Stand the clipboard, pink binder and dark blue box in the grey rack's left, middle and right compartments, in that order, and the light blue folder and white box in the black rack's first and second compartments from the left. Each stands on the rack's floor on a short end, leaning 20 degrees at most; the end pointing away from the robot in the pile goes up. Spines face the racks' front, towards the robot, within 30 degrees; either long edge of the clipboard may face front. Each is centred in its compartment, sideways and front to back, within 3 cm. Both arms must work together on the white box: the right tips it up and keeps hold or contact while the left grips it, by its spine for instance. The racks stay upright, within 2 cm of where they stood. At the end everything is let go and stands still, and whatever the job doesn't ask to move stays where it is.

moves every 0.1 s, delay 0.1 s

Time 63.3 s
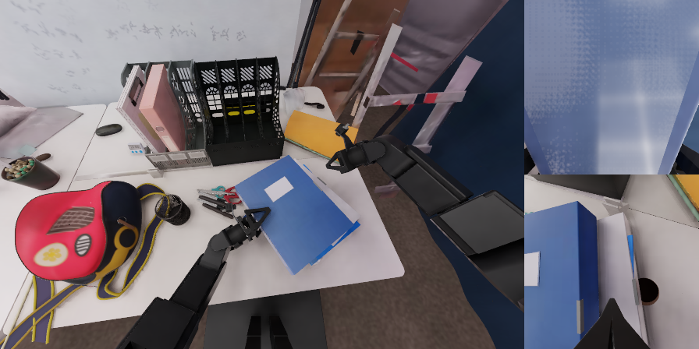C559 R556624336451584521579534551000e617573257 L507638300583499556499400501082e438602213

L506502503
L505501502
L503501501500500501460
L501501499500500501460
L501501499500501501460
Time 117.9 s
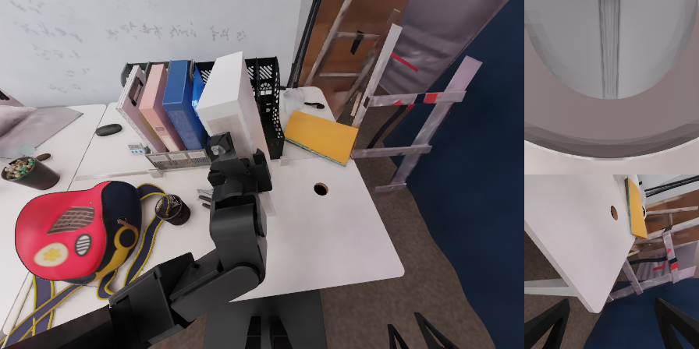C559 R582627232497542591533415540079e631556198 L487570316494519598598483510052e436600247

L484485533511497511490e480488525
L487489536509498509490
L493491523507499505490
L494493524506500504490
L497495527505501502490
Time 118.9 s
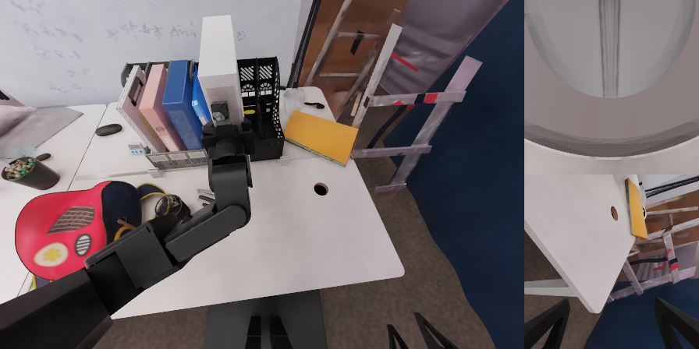C559 R582627231498542591533415541079e631555196 L480571339487506599599498513052e426592263

L499490514504501501490e500497507
R500499502 L499491511504500499490
L503491509503501500490
L503490510503501500490
L502489510504501500490
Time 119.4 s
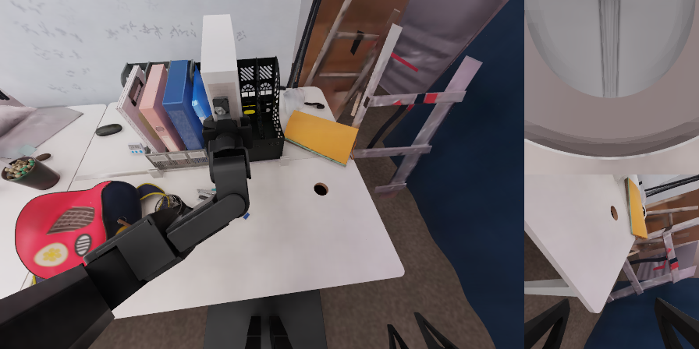C559 R582627232497542591534415540079e631555196 L478571343486504599599500514052e426591264

L501489510504501500490
L502489507503501500490
L503488504504501500490
L504488502504502499490
L504488502503502499490
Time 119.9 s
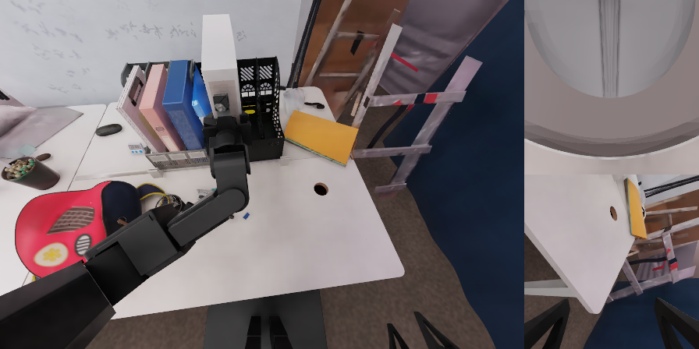C559 R582627232497542591533415540079e631555196 L478572346485503599599501515052e426591266

L503488501503502499490
L504488501503502499490
L503489501503502499490
L503493500
L502495499
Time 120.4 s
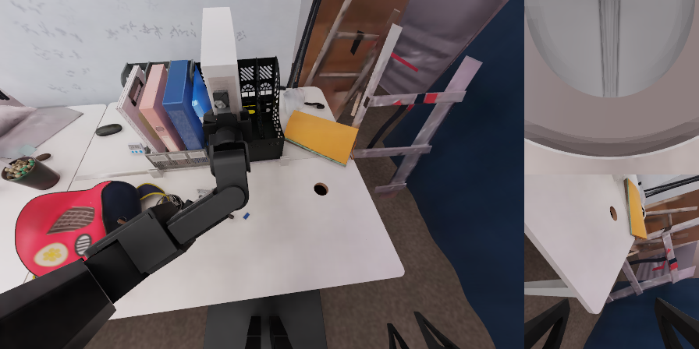C559 R582627232497542591533415540079e631555196 L479569346486502599599500514052e426590267

L502498499
L501499499
hold
hold
hold
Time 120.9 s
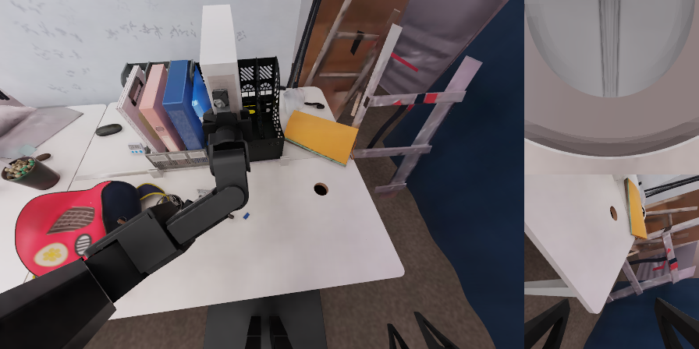C559 R582627232497542591533415540079e631555196 L479569346487501599599499513052e426590268

hold
L498502515
L496505529499500500490
L493503527499497502490
L488505529499496501490
L491509533498498501490
L492507527498497502490
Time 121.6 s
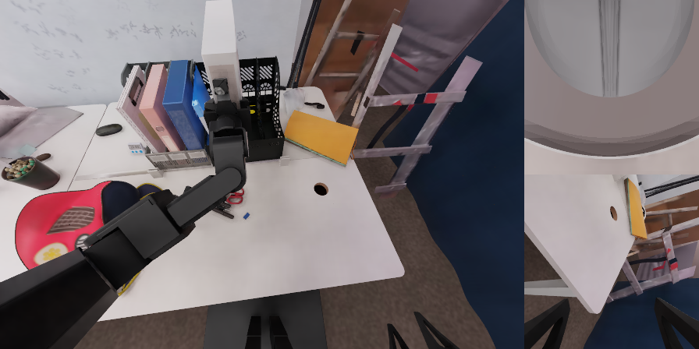C559 R582627232497542591533415540079e631555196 L478571359489503599599500511052e426587272

L492505528498497500490
L495507533
L494506527
L490506529498497501490
L491508535498498501490
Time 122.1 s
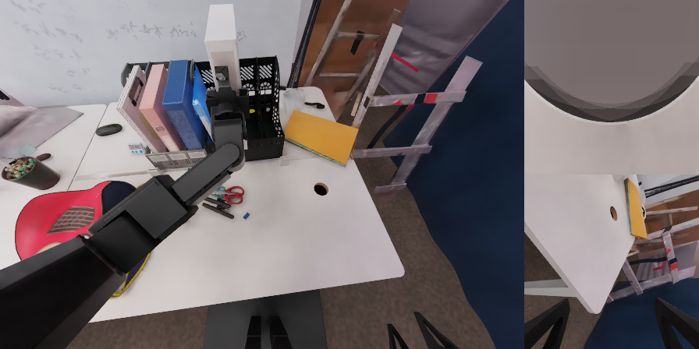C559 R582627232497542591533415540079e631555196 L476572371489504599599500511052e428584278

L491506529498497501490e511497509
L492508527498497500490e512499507
L494514530498498499490
L494527525497498500490
L492535515498497501490
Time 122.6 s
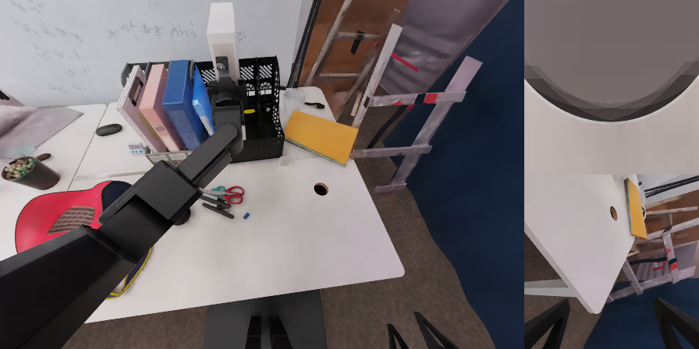C559 R582627232497542591533415540079e631555196 L474576385488504599599501512052e432583281

L495545504497498500490
L498552498496498500490
L499544496496498500490
L498544496496499500490
L498541498
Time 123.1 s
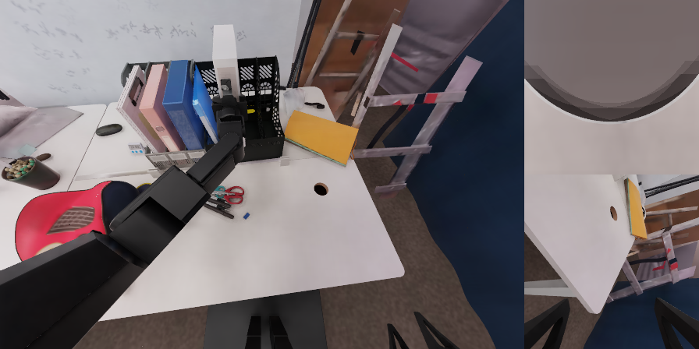C559 R582627232497542591533415540079e631555196 L474592386488503599599501512052e436586279

L497536498497498499490
L498539496496498500490
L500536496
L499535496497499499490
L498527496496499499490
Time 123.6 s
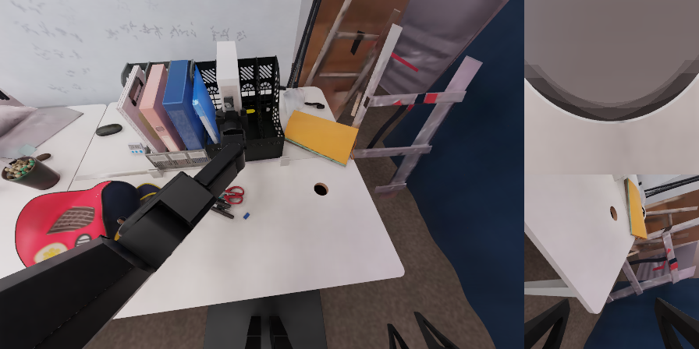C559 R582627232497542591533415540079e631555196 L474604386488502599599500512052e439588277

L498524495497498500490
L499520496e509506494
L501522496
L501520495
L500518495
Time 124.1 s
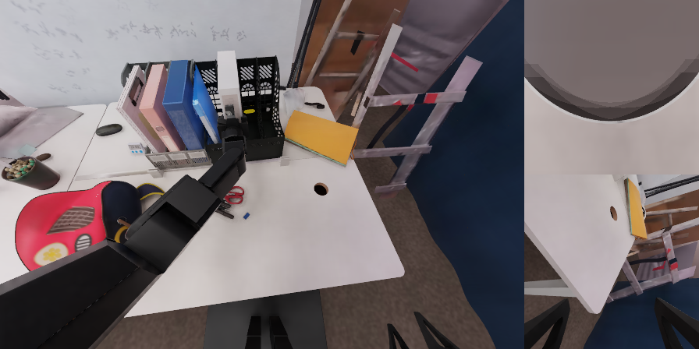C559 R582627232497542591533415540079e631555196 L473610385487503599599500513052e442590276

L499516496
L501517495
L501518495498500500490
L501517495
L500515495
